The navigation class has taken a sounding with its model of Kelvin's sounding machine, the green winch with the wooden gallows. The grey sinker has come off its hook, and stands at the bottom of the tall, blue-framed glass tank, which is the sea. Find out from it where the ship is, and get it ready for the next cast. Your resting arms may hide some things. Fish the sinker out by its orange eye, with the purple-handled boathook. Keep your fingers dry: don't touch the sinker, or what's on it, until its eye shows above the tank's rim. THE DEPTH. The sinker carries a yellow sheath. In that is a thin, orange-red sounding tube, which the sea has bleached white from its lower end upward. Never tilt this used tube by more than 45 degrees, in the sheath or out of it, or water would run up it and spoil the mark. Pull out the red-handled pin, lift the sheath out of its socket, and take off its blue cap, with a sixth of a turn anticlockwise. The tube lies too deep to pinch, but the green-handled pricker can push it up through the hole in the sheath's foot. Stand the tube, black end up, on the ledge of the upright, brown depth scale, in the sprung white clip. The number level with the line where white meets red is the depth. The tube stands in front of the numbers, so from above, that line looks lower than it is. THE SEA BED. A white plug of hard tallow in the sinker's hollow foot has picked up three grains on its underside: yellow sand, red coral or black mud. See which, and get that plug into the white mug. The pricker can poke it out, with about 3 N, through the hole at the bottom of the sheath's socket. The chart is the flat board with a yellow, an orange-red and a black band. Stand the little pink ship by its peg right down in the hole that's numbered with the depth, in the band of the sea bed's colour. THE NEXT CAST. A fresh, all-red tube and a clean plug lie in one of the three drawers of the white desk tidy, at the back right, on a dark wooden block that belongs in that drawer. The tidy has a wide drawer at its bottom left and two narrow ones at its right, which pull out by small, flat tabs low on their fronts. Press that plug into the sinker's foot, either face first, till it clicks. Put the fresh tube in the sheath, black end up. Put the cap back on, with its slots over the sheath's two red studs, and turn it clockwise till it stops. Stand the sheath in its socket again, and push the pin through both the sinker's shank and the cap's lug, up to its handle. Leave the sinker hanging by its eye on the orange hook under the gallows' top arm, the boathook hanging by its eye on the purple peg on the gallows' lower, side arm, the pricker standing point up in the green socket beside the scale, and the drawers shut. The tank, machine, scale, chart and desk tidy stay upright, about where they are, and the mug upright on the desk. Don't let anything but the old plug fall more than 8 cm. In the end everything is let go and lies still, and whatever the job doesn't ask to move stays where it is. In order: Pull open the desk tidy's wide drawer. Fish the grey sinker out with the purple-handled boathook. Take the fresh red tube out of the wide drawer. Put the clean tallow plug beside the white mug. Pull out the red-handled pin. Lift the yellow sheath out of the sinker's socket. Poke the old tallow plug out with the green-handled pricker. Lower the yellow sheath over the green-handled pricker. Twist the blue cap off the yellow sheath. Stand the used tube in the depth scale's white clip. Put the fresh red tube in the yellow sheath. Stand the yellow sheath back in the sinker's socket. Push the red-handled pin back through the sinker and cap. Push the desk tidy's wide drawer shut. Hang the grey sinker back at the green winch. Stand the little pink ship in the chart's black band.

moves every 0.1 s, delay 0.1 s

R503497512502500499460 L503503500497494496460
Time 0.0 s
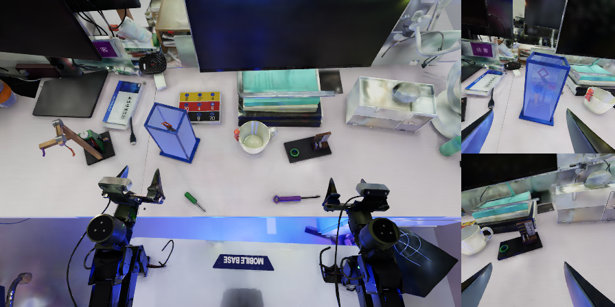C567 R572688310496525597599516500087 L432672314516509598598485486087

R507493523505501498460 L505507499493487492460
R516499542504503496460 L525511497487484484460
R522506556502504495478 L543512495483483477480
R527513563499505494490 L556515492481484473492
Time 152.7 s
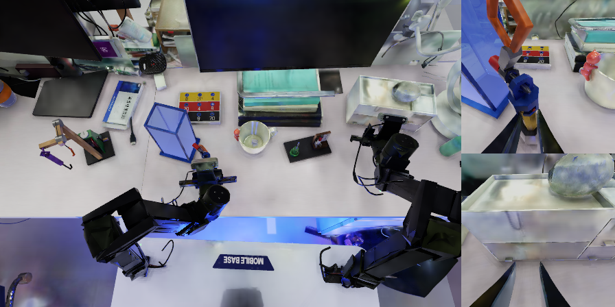C567 R607702359516542589598500482027 L472703331492531595600500509017

hold
L500496500
L500492499499500501490
L496485495499499502490
L492481490499497503490
L482483472500492505490
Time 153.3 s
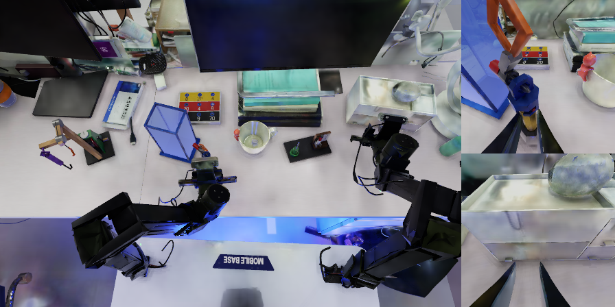C567 R607702359516542589598500482027 L472699330493533594600502507017

L472487455500488508490
L459489450501482507490
L449487454502477504490
L442487470506474498490
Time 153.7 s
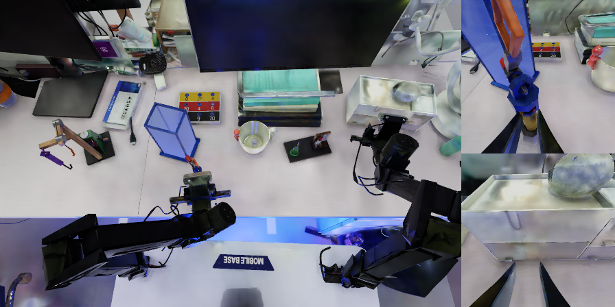C567 R607702359516542589598500482027 L462696313476536590597508522017

L438489483509474495490
L438491496510475495490
L439492503509477498490
L438493508507479500490
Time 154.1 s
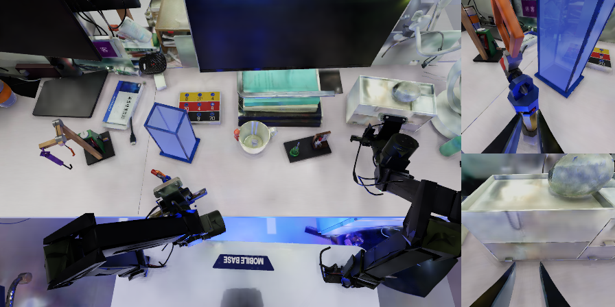C567 R607702359516542589598500482027 L439696310450536579584498554017

L439493511507480501490
L441491514506481503490
L440490515504481506490
L438489514501480507490
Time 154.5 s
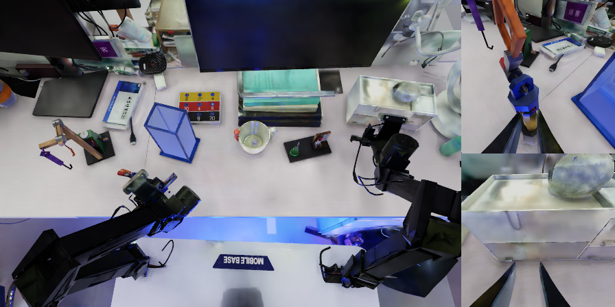C567 R607702359516542589598500482027 L418697314434536566568493573017

L438491512499480507490
L442490506497481506490
L445488501496481505490
L459487498496485504490
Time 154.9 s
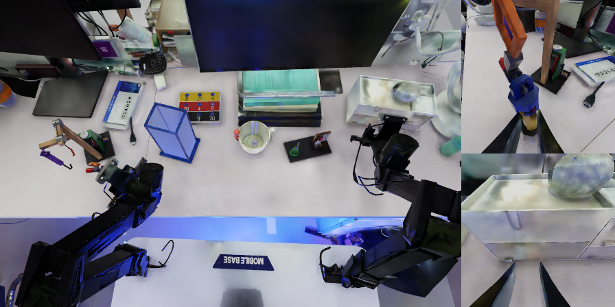C567 R607702359516542589598500482027 L393695318416533542544498590017

L472487497498489503490
L487491497499494503490
L494494497500497503490
L497496497500498502490
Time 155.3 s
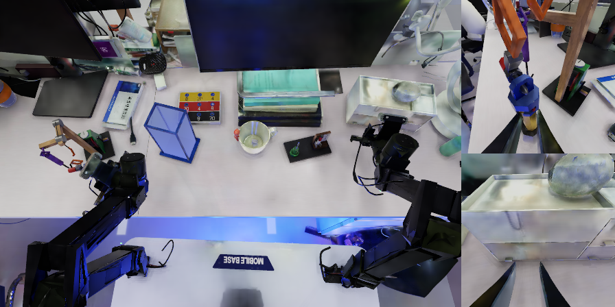C567 R607702359516542589598500482027 L386692318412533535537500593017

L498496497500498502490
L498496497500498502490
L498496497500498502490
L498496497501498502490
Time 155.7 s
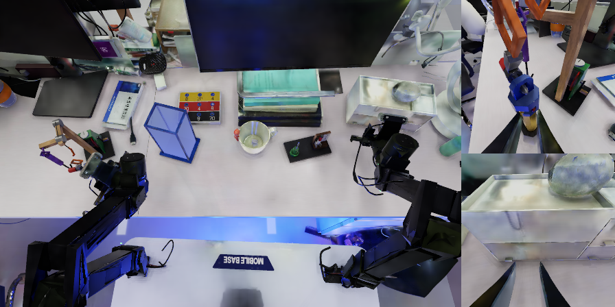C567 R607702359516542589598500482027 L386692318412533535537500593017

L498496498
L498498498
hold
hold
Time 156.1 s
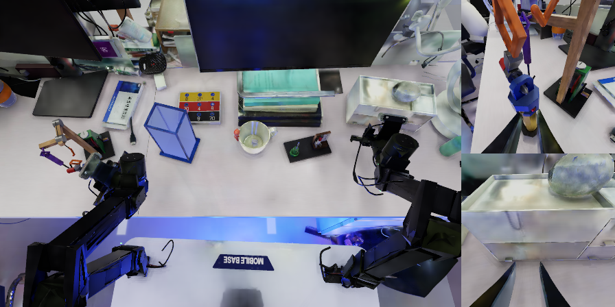C567 R607702359516542589598500482027 L386691317411531534536500593017

hold
hold
L499500501498494501490
L498499502496489501490
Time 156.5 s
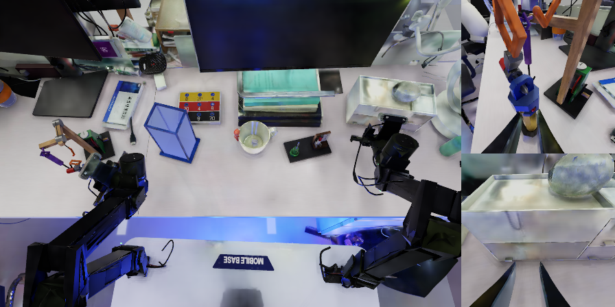C567 R607702359516542589598500482027 L385691318410531532534501594017

L497499504498489501490
L497500505501490500490
L496500507502494500490
L496500507501497500490
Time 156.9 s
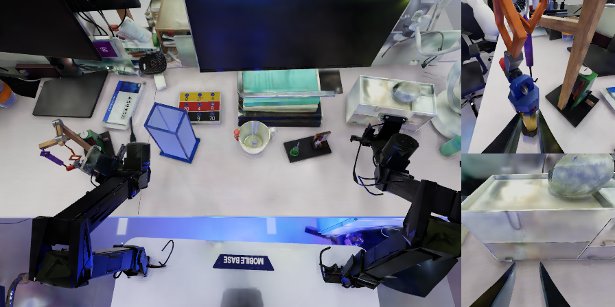C567 R607702359516542589598500482027 L385691320408531522524502597017

L496500505
L497502506
L497504505
L498504504
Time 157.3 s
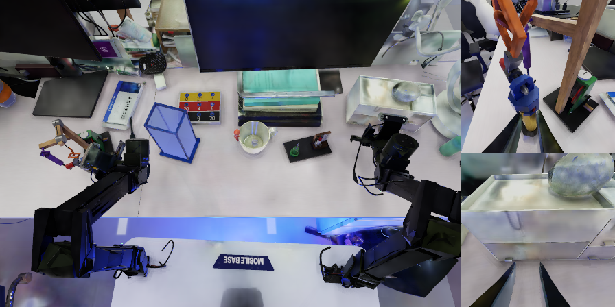C567 R607702359516542589598500482027 L383692323407531520522501598017

L500505502
L500508500
L500507500
L500504500
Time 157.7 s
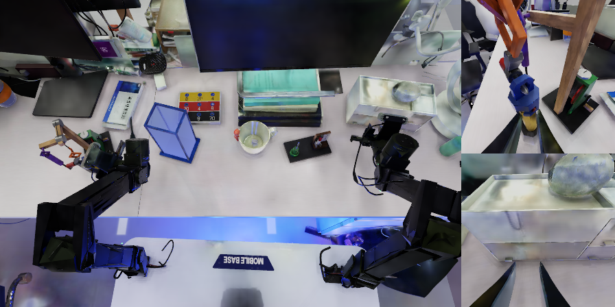C567 R607702359516542589598500482027 L383693323407531520521501598017

L501502500
L501502500
L500502499
L500502499
L501502500
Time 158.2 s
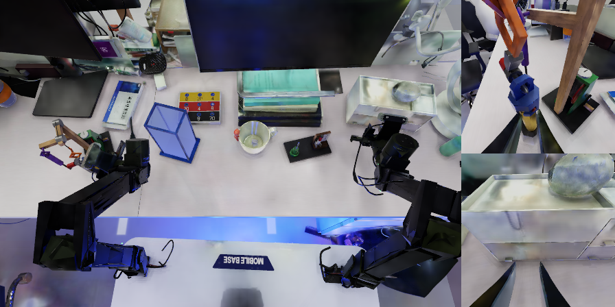C567 R607702359516542589598500482027 L383693323407531520521501598017

L501502500
hold
hold
hold
